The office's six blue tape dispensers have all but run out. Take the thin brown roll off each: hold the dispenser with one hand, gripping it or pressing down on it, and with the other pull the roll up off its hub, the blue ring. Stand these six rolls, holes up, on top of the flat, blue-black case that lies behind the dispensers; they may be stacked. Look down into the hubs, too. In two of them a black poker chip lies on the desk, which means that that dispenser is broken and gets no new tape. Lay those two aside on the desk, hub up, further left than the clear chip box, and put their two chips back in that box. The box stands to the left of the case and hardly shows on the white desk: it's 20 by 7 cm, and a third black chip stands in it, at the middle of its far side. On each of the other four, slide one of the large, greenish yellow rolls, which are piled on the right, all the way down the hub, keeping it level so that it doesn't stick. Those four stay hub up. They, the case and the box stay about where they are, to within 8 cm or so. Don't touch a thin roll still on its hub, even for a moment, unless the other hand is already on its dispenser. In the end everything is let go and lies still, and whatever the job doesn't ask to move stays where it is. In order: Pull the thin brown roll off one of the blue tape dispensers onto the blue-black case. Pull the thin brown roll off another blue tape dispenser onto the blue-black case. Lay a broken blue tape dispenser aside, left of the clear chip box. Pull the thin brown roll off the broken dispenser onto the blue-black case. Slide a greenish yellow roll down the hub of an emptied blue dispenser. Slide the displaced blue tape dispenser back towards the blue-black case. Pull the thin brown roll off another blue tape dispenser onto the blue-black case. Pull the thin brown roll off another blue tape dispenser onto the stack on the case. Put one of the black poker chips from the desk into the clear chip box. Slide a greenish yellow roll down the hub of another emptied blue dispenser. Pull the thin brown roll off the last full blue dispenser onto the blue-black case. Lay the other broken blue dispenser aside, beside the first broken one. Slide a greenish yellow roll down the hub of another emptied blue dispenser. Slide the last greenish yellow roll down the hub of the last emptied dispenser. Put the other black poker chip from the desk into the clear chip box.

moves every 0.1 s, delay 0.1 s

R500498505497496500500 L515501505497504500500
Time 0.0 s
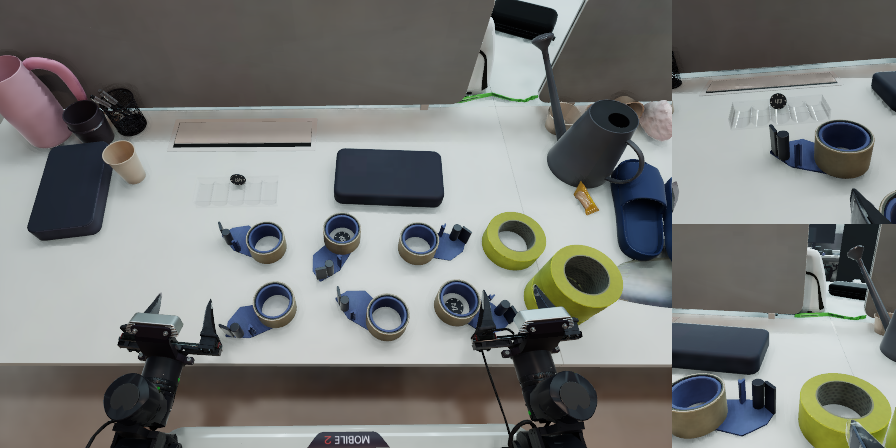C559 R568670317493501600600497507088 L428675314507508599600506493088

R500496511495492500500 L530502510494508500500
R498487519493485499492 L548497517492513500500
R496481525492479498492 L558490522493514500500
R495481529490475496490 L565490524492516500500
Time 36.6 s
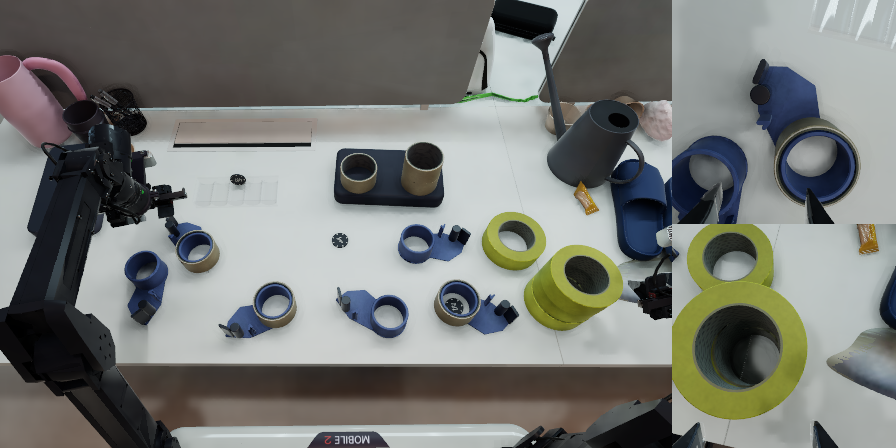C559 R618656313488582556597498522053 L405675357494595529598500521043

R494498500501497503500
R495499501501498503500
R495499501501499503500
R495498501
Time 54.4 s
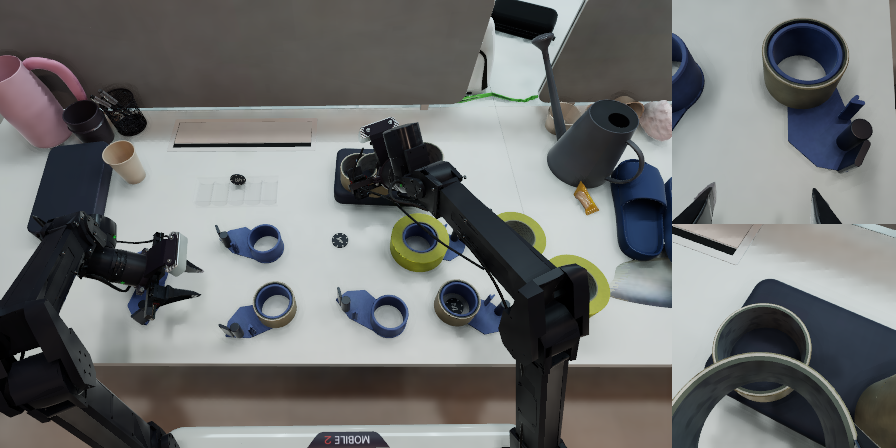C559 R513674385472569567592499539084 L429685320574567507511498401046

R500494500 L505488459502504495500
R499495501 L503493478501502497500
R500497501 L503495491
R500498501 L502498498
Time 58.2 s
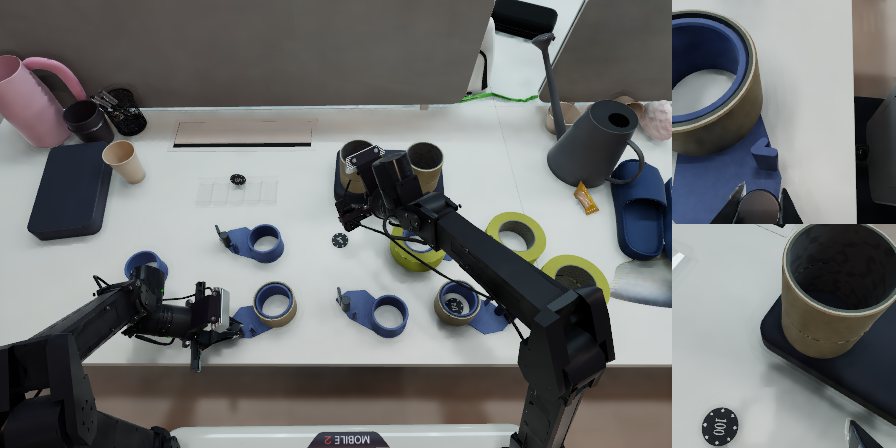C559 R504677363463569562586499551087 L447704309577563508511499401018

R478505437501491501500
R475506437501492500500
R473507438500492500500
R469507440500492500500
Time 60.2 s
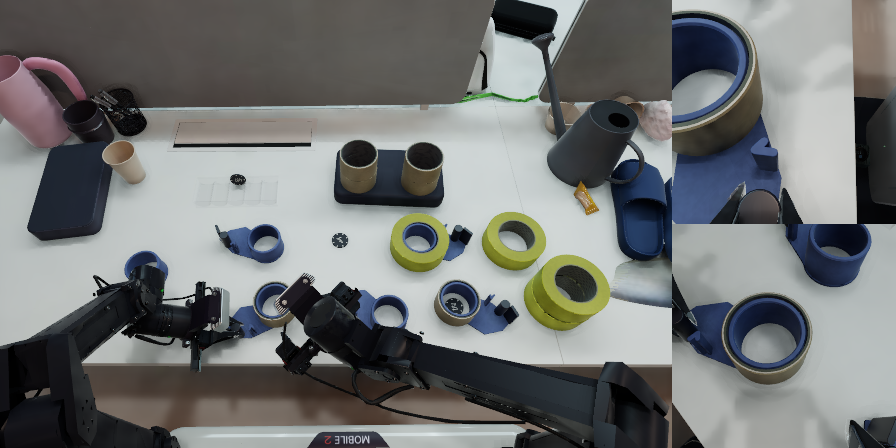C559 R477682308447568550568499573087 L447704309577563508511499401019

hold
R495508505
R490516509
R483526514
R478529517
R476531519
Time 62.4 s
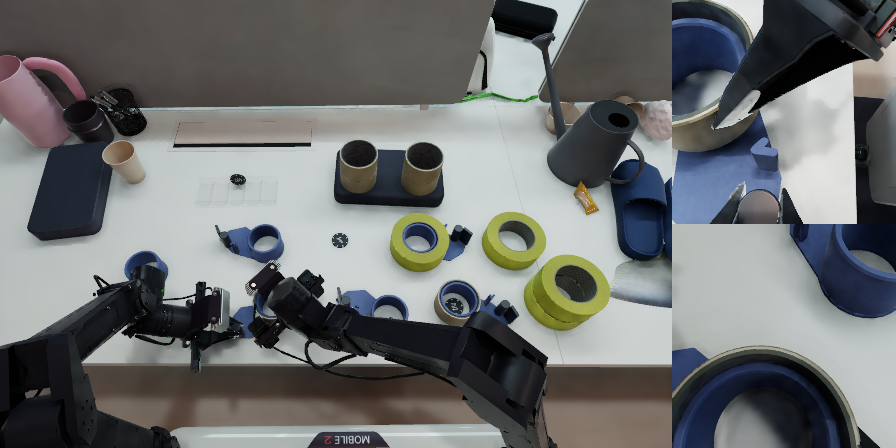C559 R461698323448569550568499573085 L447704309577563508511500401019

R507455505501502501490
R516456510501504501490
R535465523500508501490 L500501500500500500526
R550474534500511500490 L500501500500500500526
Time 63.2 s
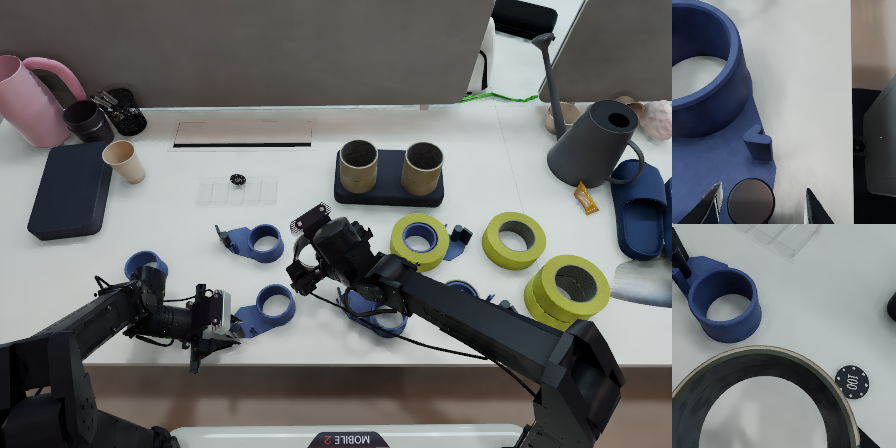C559 R488677343459569560582499557085 L446704308575565507511499401043

R555482535500511501490 L499465507500496499500
R555481535500510501490 L506463512500492501500
R554479535501510501490 L526473528499482505506
R554479535501510501490 L543485540497474508506
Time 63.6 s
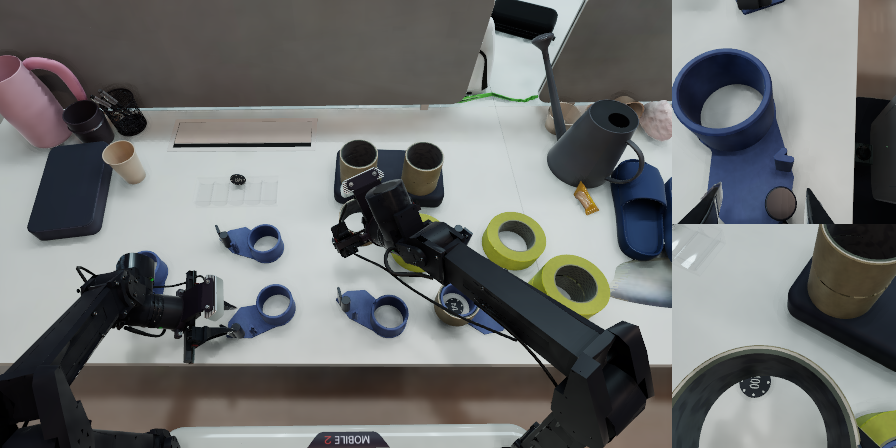C559 R510671358470569566590499543085 L449692313573567514519500402045

R554480535501510501490 L550492550496469509508
R554481536501510501490 L548492554495466508505
R552485534500510500490 L548490555495465508507
R549486533500510500490 L549490555496465508505
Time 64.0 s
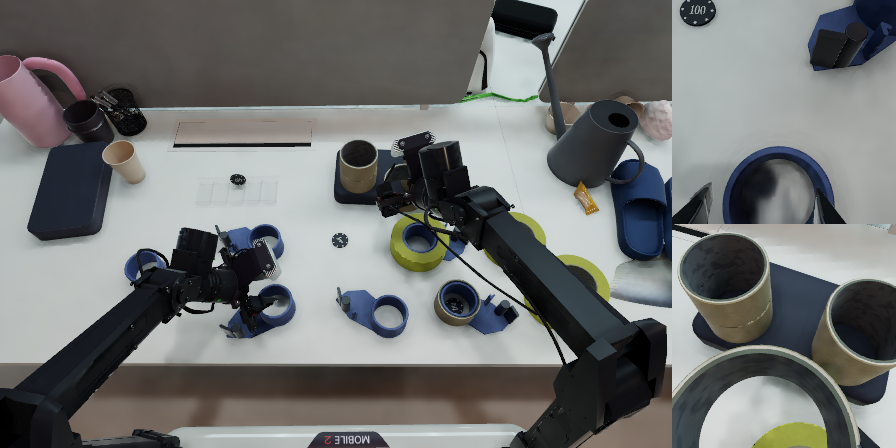C559 R532664373481568571596498528085 L469690330555577531551498414054

R540488527500508501490 L546490551496466507507
R533490522500506501490 L543491548495468506505
R516494511 L533492538495474505500
R503496503 L524495529496479504500
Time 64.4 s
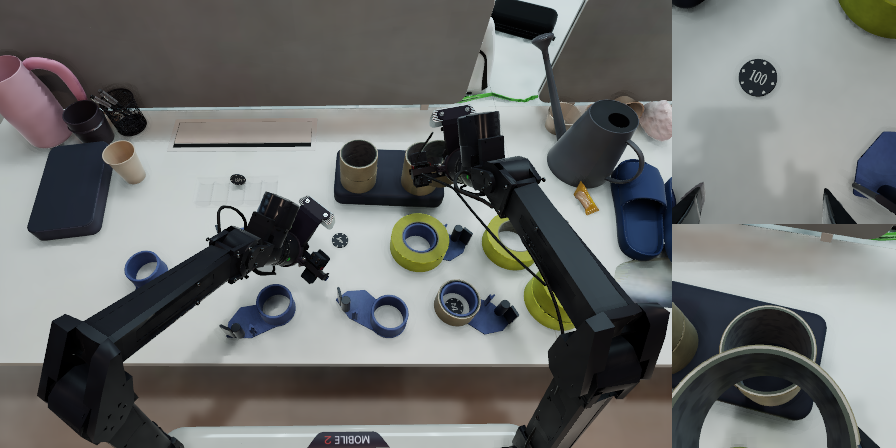C559 R546661383488568572598498518085 L487688347535584541577499437060

R496498500 L510497515498487503500
R496497500 L501498508500493501500
R497497501 L498497504
R497497501 L499496505
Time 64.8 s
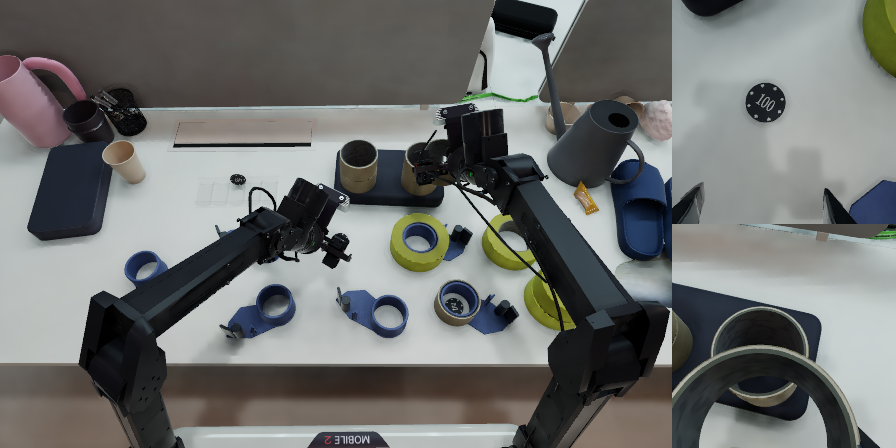C559 R546661382488569572598498518085 L489688350529586541583499445060

R498497501 L500496505
R498498500 L500496505
L500497504
L500498503
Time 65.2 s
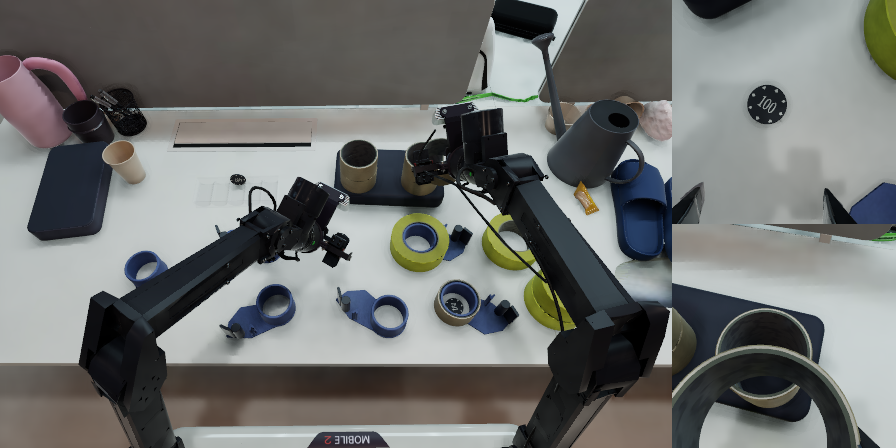C559 R545661382487569572598499519085 L489687350528586542584499446060

L500498502
hold
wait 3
R498502510 L503509506
R496504519 L507519512
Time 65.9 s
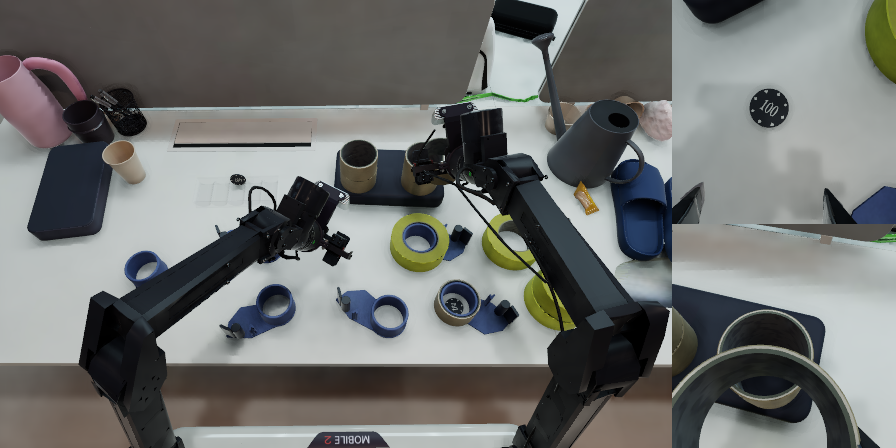C559 R545660384487568572598499519085 L490687352529585544584500446060

R494510530 L511534519
R492514537 L514541524
R493518531 L513540524
R495520521 L512536520
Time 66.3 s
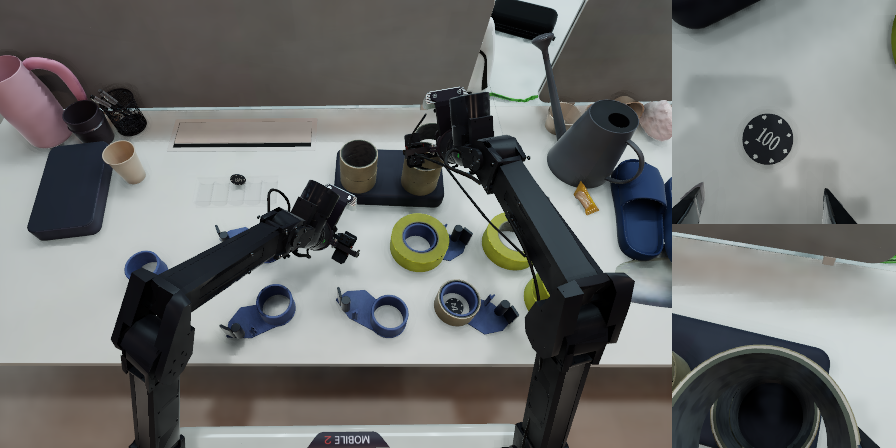C559 R542664397487567573598499519085 L494702359527586543585500447060

R497519509 L509526513
R499517503 L506521508
R499510501499500500514 L504516505
R500505500 L503515504
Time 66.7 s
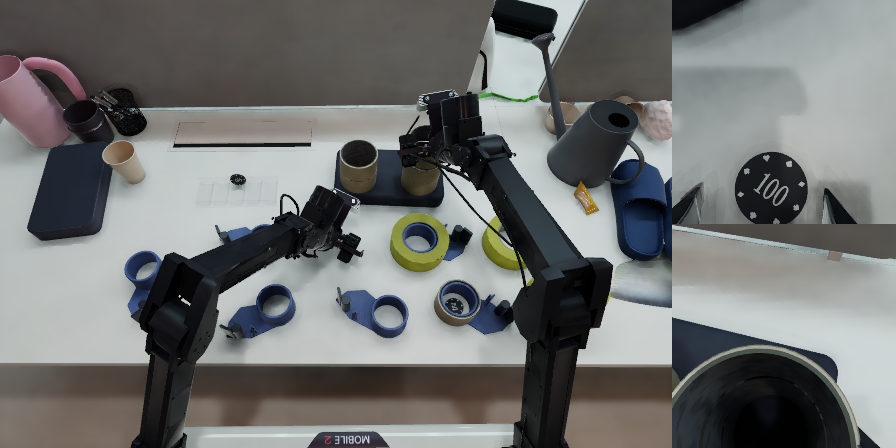C559 R541669399487568572598499519085 L495711364527586544585500447060

R500503500 L502509501500502500463
R500503500 L501507499499502500463
R500503500 L499507496498501501476
R500503500 L499507495498501501488
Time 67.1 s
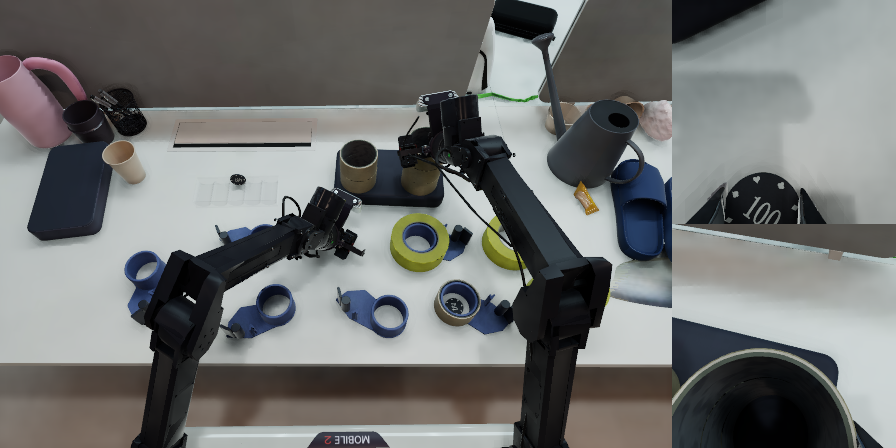C559 R541669399487568572598499519087 L496712365528584545585500447036

R500503499 L499507495498501501488
R500503499 L499507495498501501488
R502494491 L499506496
R503486482 L499506495
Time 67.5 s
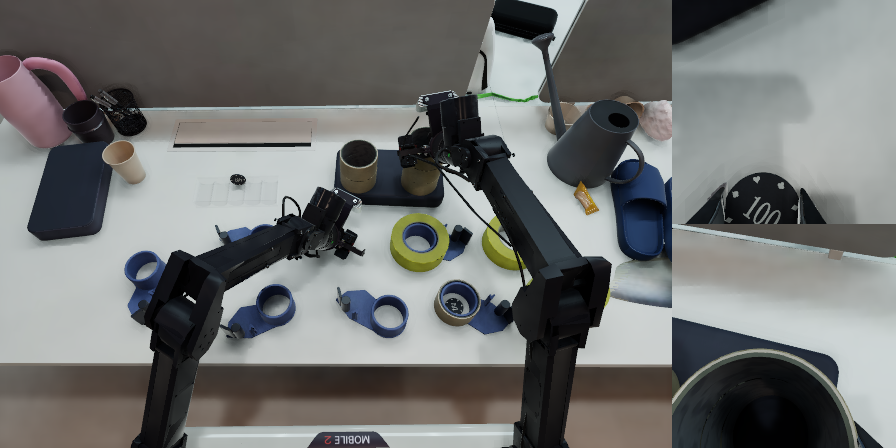C559 R541670398487569572598499519087 L496712365529584546585500447036

R512480468 L499506496
R520477460 L499506496
R534487453500499500494 L497495493
R544497450499499499494 L495484491
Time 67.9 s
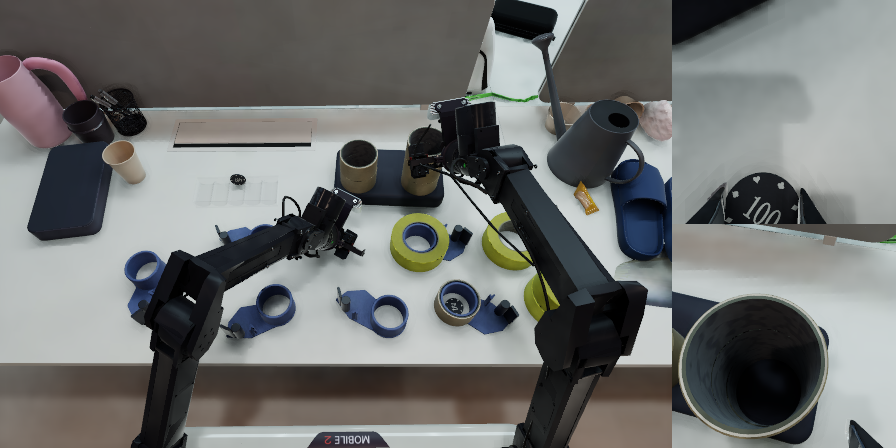C559 R548663384486569571598500520085 L496712365529584545584500446036

R548502448499498499492 L491467488
R545503448499498499495 L490450491500499500490
R544502448500497500493 L474447507503492499490
R545503448499497500495 L458456519503486499490
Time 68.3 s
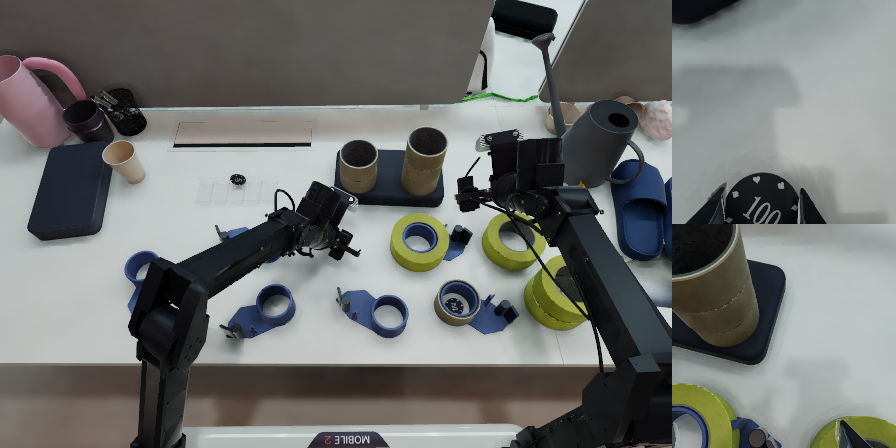C559 R567664364486571569598500520076 L492700361527586542585500447036

R545504447499497499492 L442469530502481499490
R543506446498497499494 L438474534502479500490
R542508445497496499493 L440475535503479499490
R542508445497496500495 L440475534503479499490
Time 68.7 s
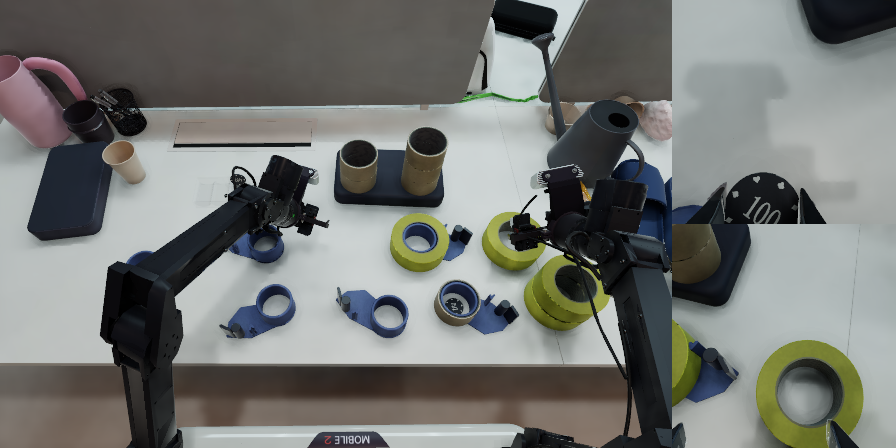C559 R587665344486571569598499520066 L469693372515587548595500470036

R541509444497495500493 L443478532503480500490
R540508444497495500495 L446481530502480500490
R538508445497495500493 L457485524501484500490
R536508447497495501495 L467486518501488500490
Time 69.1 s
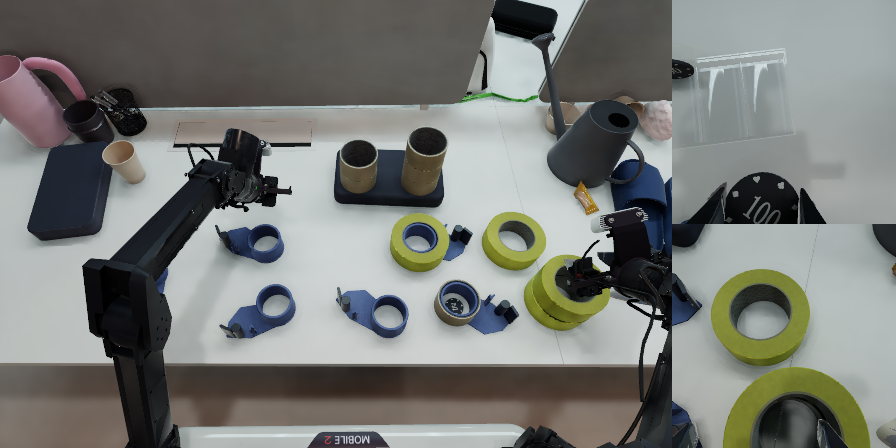C559 R605667324487574566598499521058 L448688382504586550600500493036

R528505457499494501495 L483490510502493500490
R521504465499495501500 L495492504502497500490
R508501481500495501500 L501492503
R499501493501497502500 L500492503
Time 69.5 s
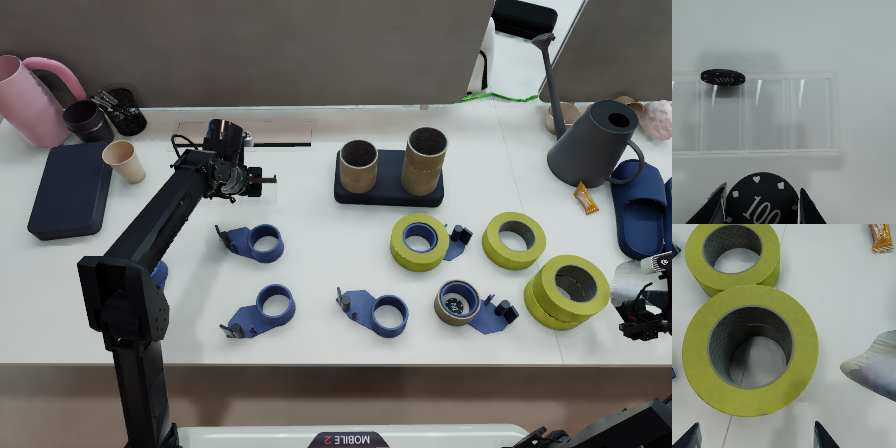C559 R617669311485576564597499524053 L444687384501587550600500499036

R494500500501498503500 L500492503
R495500500501499503500 L500492503
R495500500 L500492503
R495500500 L500493503
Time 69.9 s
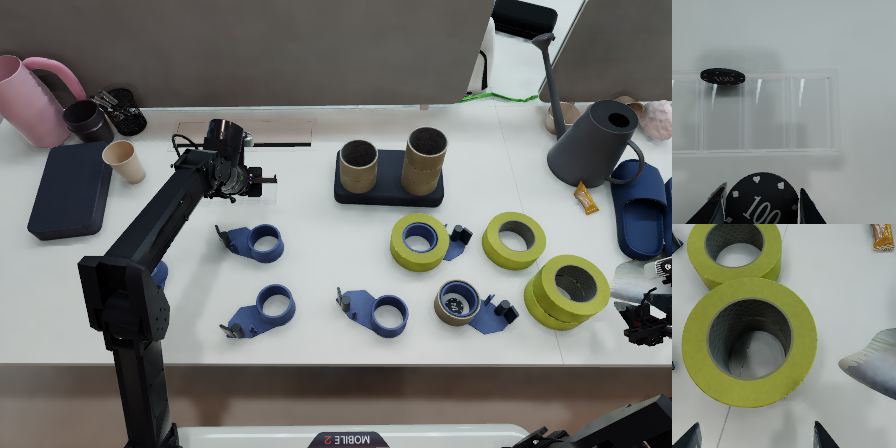C559 R616669311484575564597499526053 L444687384500587550600500499036

R497500499 L500495502
L500496501
L500497501
L500498500
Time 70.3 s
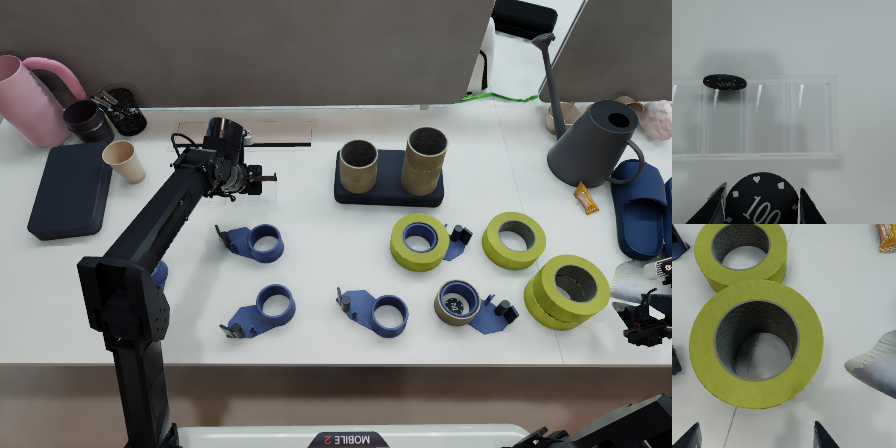C559 R615669310482574564597500526053 L444686385500586551600500499036

hold
hold
hold
hold
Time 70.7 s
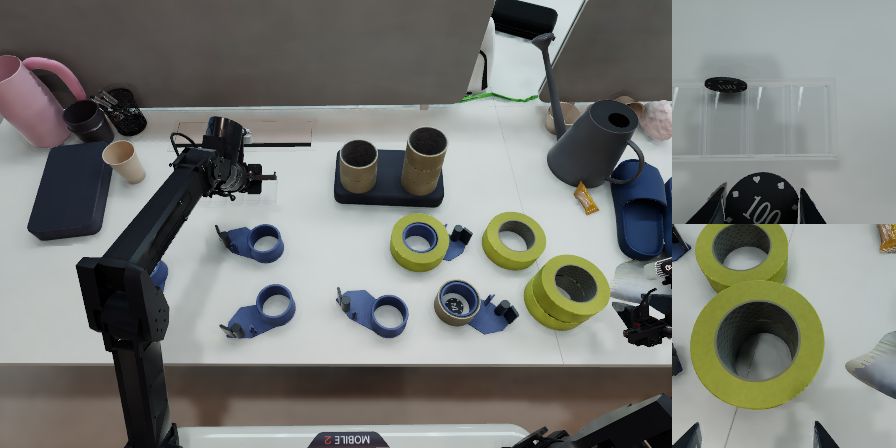C559 R615669310482574564597501526053 L444685385500586552600500499036

R501506510
R503512519
R507520532 L500511506
R511525539 L499520513500499500490
R513528542 L499535522
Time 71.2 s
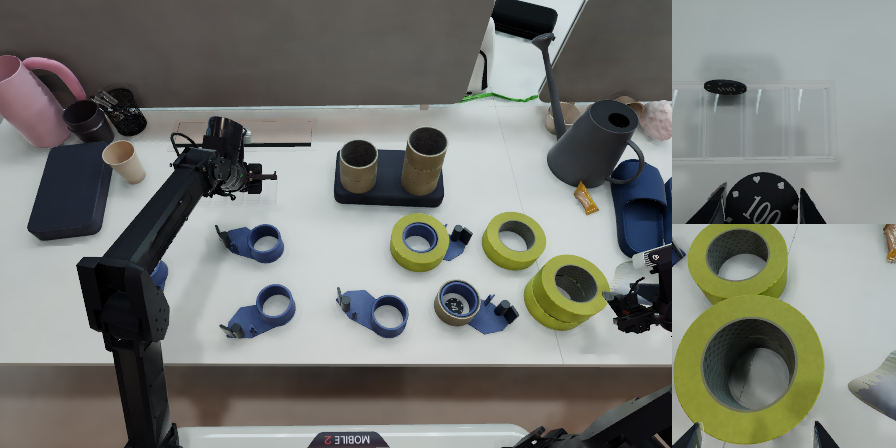C559 R615675321480574564596502528053 L444688387500585552600500499036

R513528541500503498500 L499543526499498500490
R510527529500503498500 L498540525
R507526518500502498500 L497535520
R505523510 L498526514
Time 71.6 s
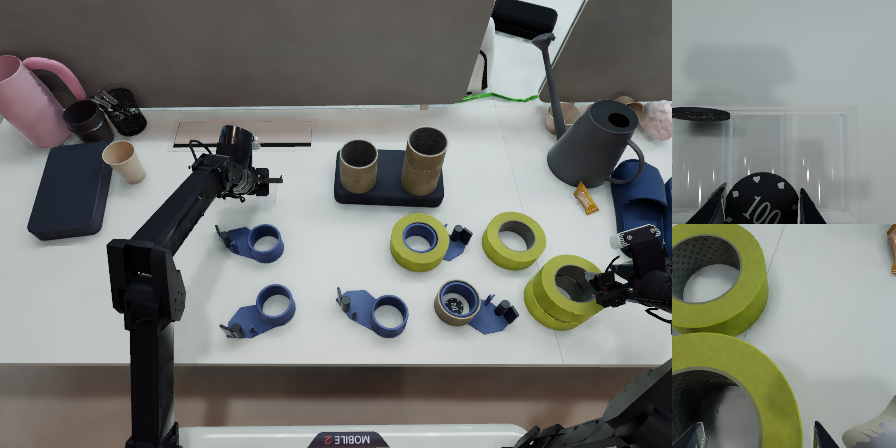C559 R617686332480574564596502527053 L444702395499586551600500501036

R503520507 L499521509
R503511505500502498460 L500512505500500500514
R504504503500502498460 L500506503500500500513
R504500502500501498471 L499503501500500500509
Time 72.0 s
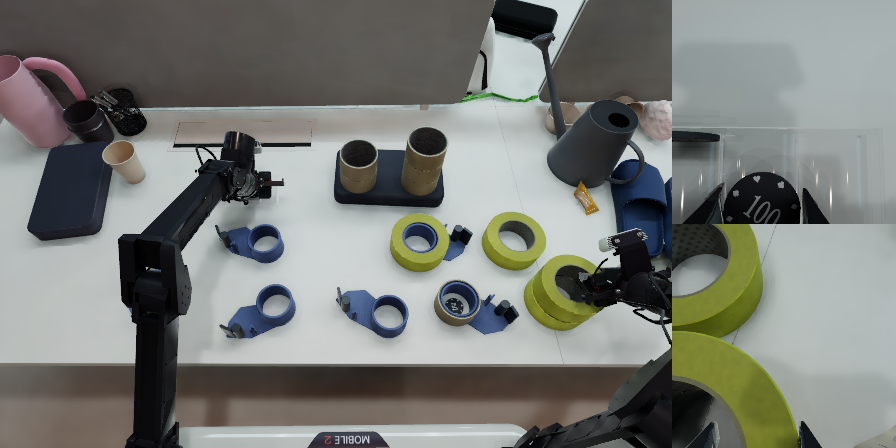C559 R618691334481574564596501527026 L444707397499586552600500501047

R502500501500501499485 L499503501
R501500500500501499485 L499504500
R502500501500501499485 L499504499
R502500501 L499493496
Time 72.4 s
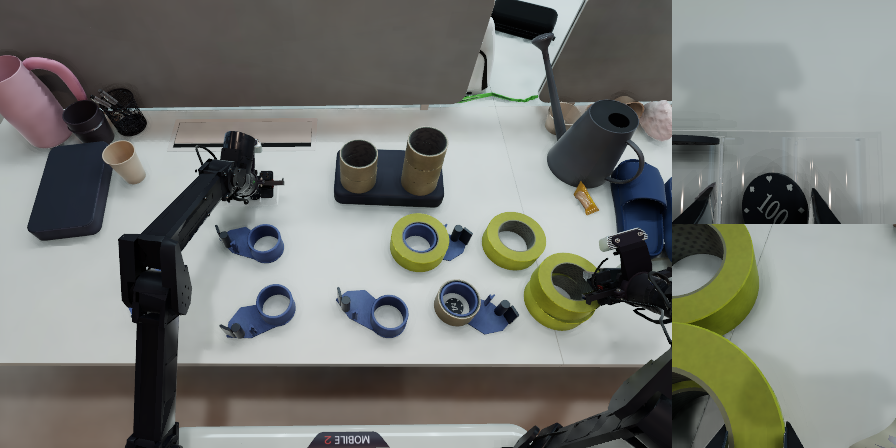C559 R618691334481574564596501527026 L444707397499585552600500501048

L499482493
R501491500 L493467485500498500500
R501482500 L488455479502497500500
R486476502500499499490 L470461469503493501500
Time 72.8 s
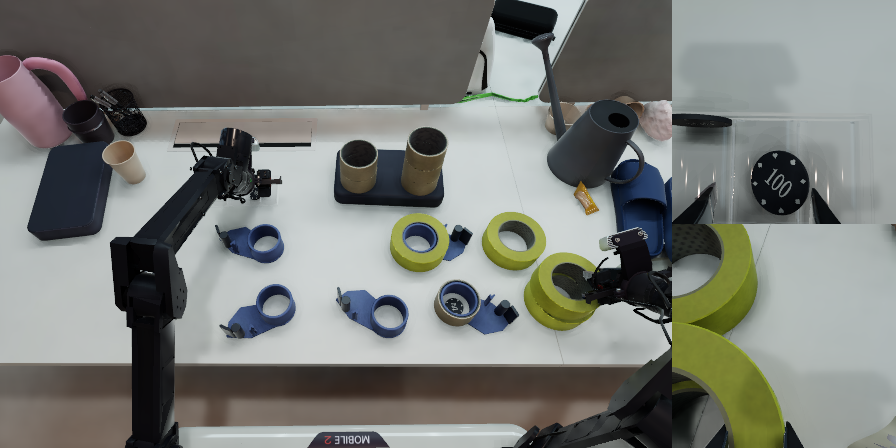C559 R619690333483576563597500525026 L442698392499585552600500502048

R469472506502496501490 L455473461504490501500
R452479509503494502490 L446480459504488501500
R445489508502495503490 L447478461506488500500
R444494508502495502490 L450476462507488500500
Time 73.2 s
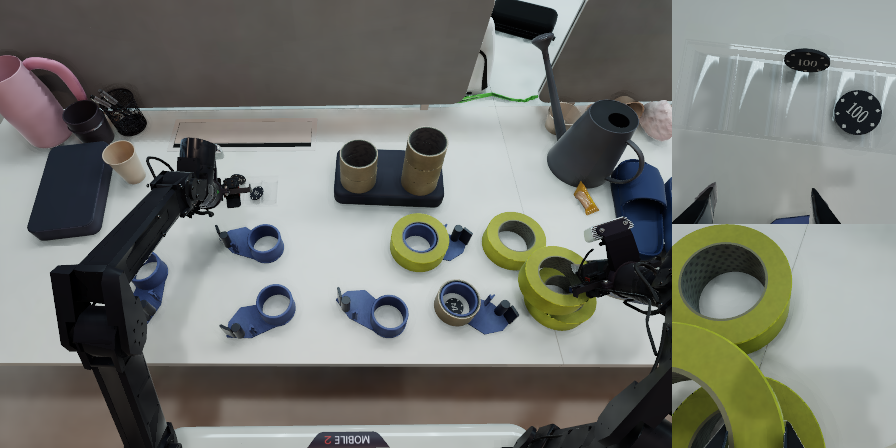C559 R604685334480577561595499531026 L424689376490583554599501516048

R447492511503496502490 L450477461507488501500
R448491512503496501490 L449479460506489501500
R448492511503496501490 L449479460505489501500
R447492511503496502490 L449480460505489501500
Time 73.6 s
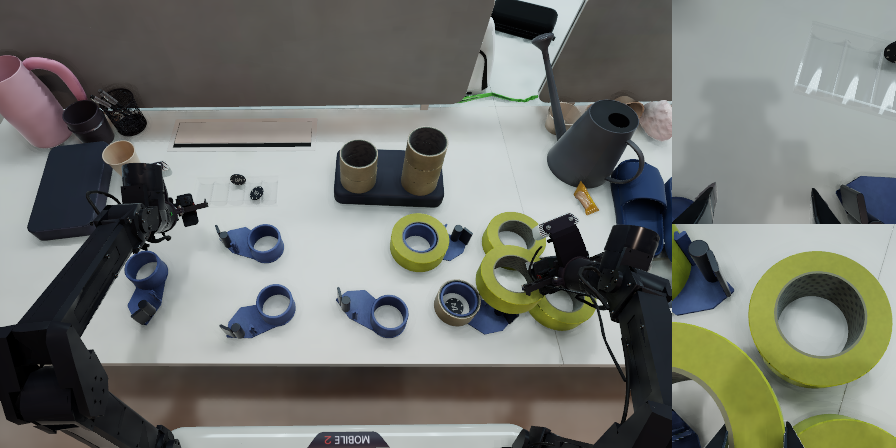C559 R583685336476577559593499538026 L404681360480579558595500533048

R447492511503496502490 L451481459505490502500
R448491512504496502490 L451482459505490502500
R448491512504496502490 L452482459504491502500
R447490513504497502490 L454482461504491502500
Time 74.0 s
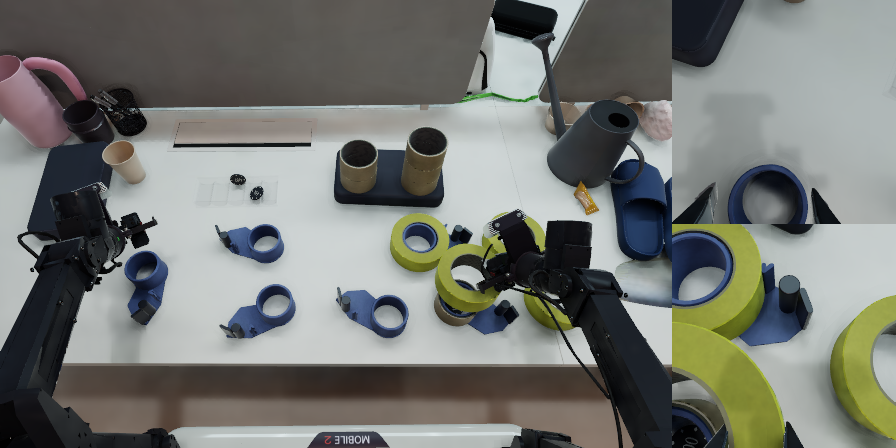C559 R563685338472577557590500544026 L384674343468575558588500547048

R447490513503497502490 L456484461503492502500
R447490514503497502490 L464488468502494501500
R447488515504497502490 L472491474502495501500
R447488516505497502490 L488496487
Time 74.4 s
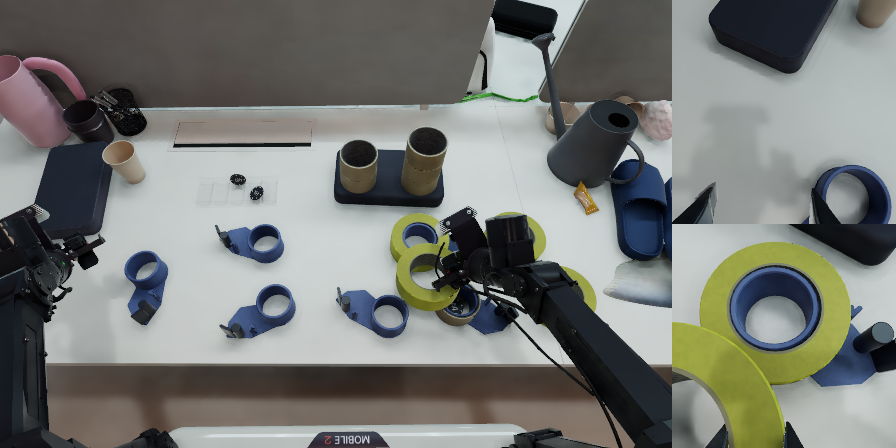C559 R543686339470579554587499550026 L369668330459571557582501558048

R446487516505496503490 L497499496
R445487516505496503490 L502501501
R444487516505496503490 L503502501
R444487515504497503490 L502501500
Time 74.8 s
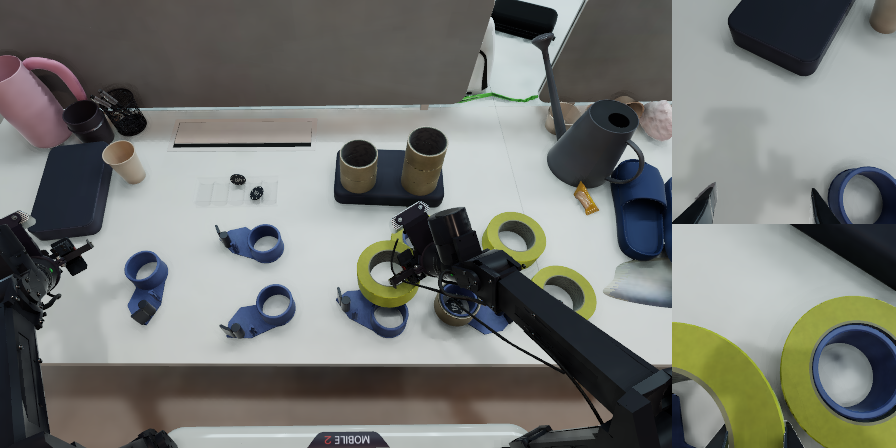C559 R522686342466578552583498556026 L368668329459571557581501558048

R444487515504497503490 L502501501
R445486514504497503490
R445488513503496503490
R445488513503496503490
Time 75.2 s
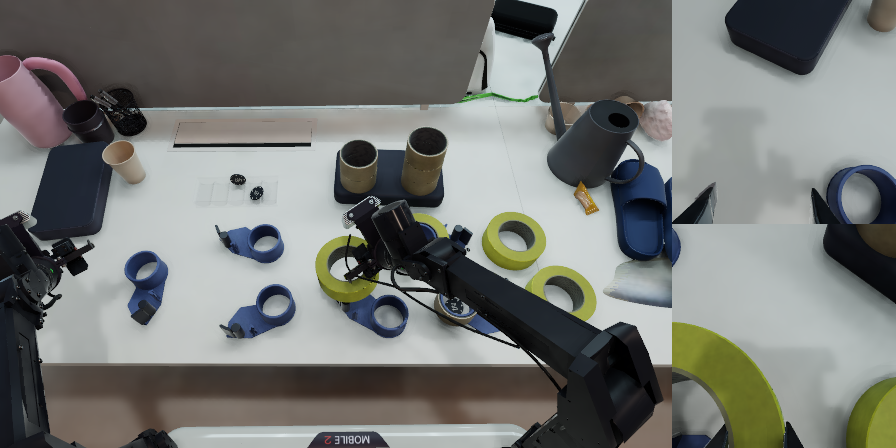C559 R502686345463578550579498561026 L368668329459571558582500557048

R444488512503496503490
R448488511503496503490
R452488510503497503490
R457488510503498503490
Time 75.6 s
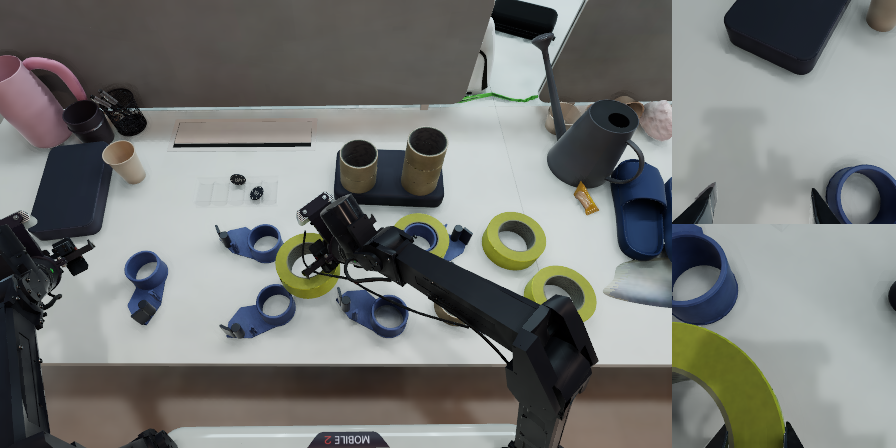C559 R483686347460578548575498566026 L368668329460571558582500557048

R459488510503498503490
R474487508503498503490
R489487506502500503490
R497487505502501503490
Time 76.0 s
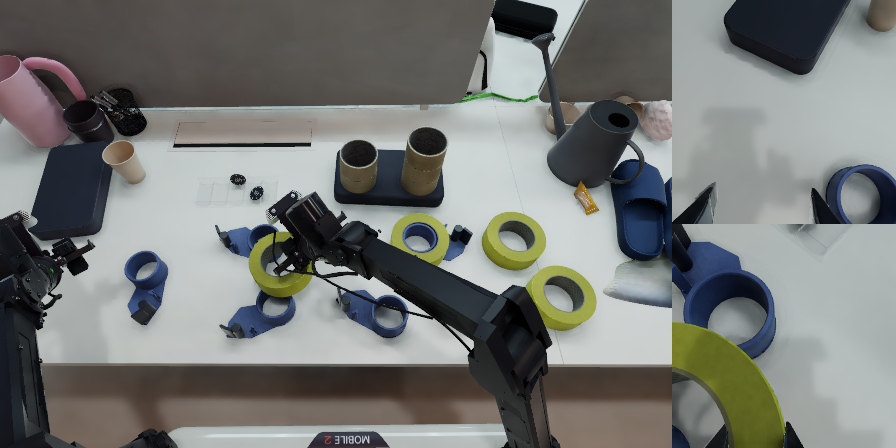C559 R473686348459578547573498568026 L368668329460571558582500557048

R497486506503501504490
R496486506503501504490
R495486505503500504490
R496487505503500504490
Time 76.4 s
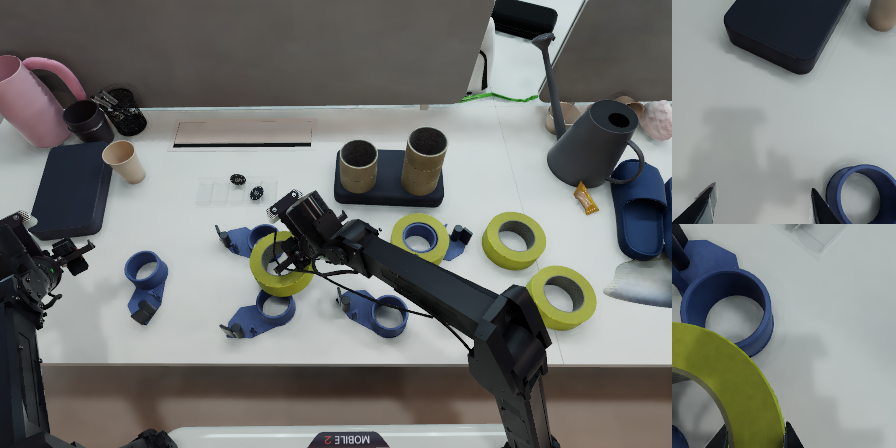C559 R473686349459578547574498568026 L368668329460571558582500557048

R497491504502500503490
R498493501
R499495500
R499496500
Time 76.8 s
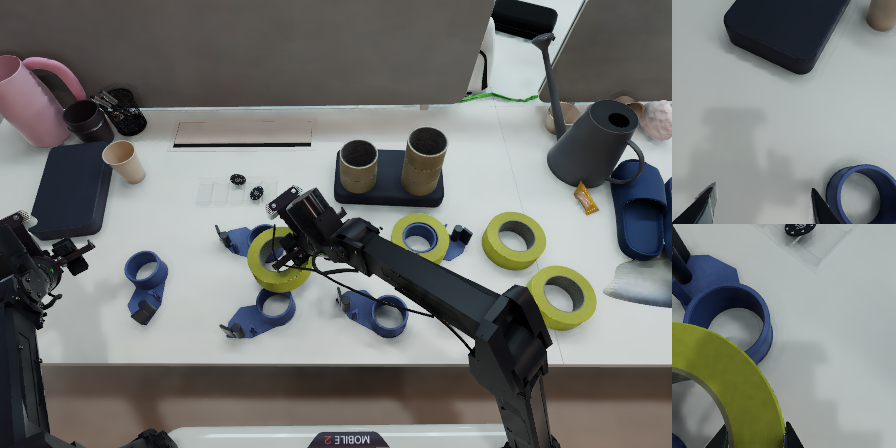C559 R473684350457576549574498567026 L368668329460571558582500557048

R499498500
hold
hold
R494501508503500501490
R488502515506500502490
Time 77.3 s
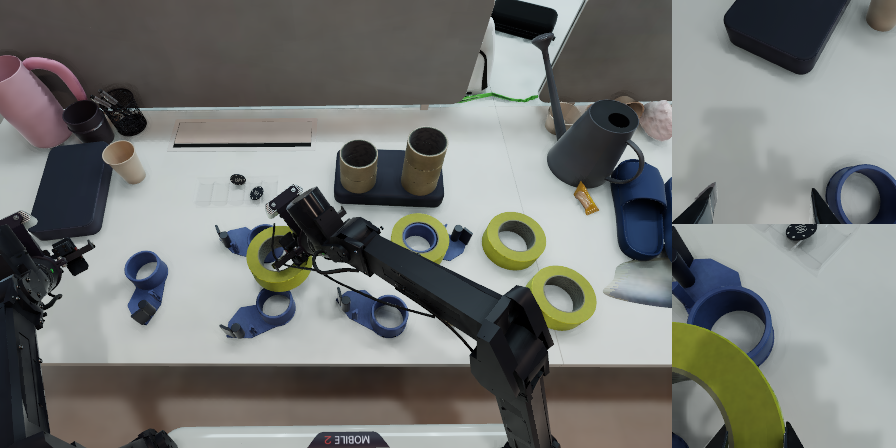C559 R472683350456575549574499567026 L368668329460571558582500557048

R480504528510500504490
R476509535513500503490
R479514533512500503490
R484516527510500502490
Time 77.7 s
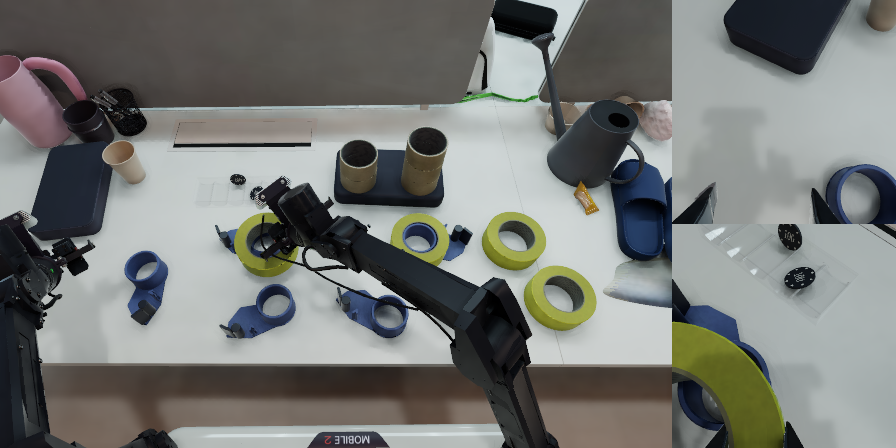C559 R463685360451566558574495568026 L368668329460571558582500557048

R492517516506500501490
R497517508504501500490
R499512506
R499511508
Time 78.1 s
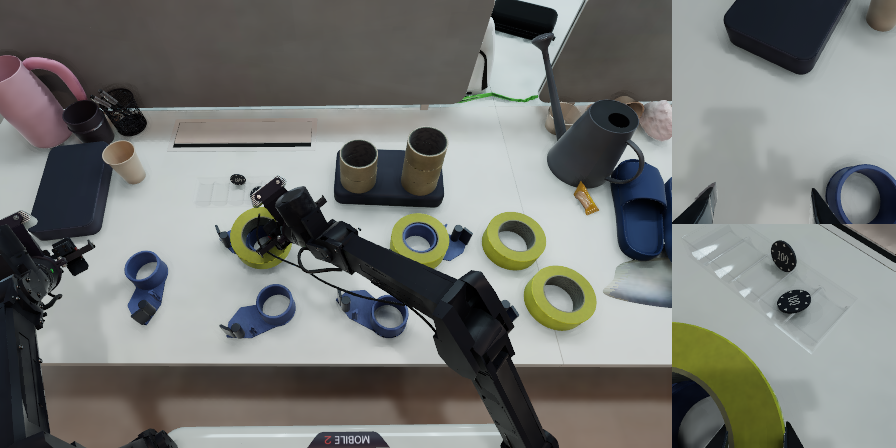C559 R461689364450561561574493567026 L368668329460571558582500557048

R499510510498500498490
R499509512496500497490
R501513509491500496490
R502518505488500495490
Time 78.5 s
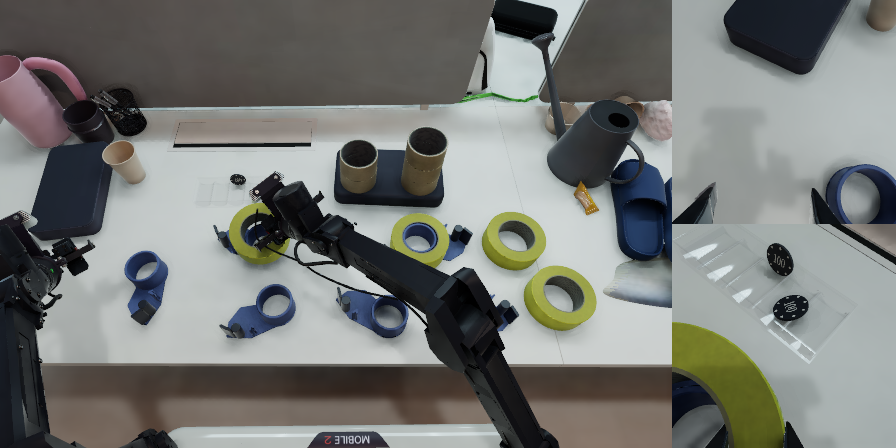C559 R460690369451564559574494567026 L368668329460571558582500557048

R502522501488500496490
R502525499489500496490
R502522498492500497490
R502517498495500498490
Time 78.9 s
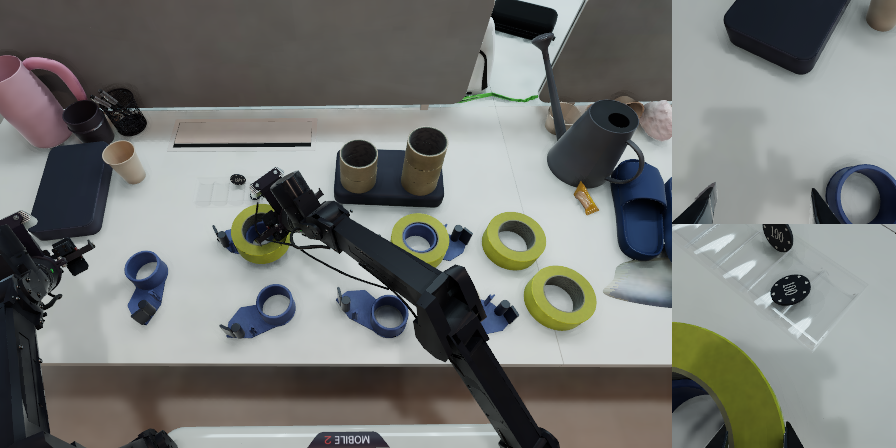C559 R460695370453572551574500567026 L368668329460571558582500557048

R501511498
R501507499
R501507499
R501507499
R501507499
R501507499
